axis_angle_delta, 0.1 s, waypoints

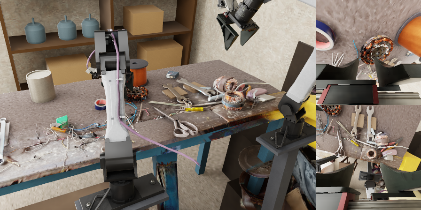R 254 -234 268, 51 12 -85, 22 -98 0, 86. L 489 103 43, 28 -16 -95, 64 -71 31, 52. Camera -524 470 570, 78 -39 -48, -45 -89 0

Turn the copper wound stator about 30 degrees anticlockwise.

right position: 0.0 0.0 0.0; rotation: -0.55 -0.61 -0.57 0.8; gripper: 8.7
left position: -0.3 0.0 -1.4; rotation: 0.20 0.98 0.01 1.0; gripper: 5.2
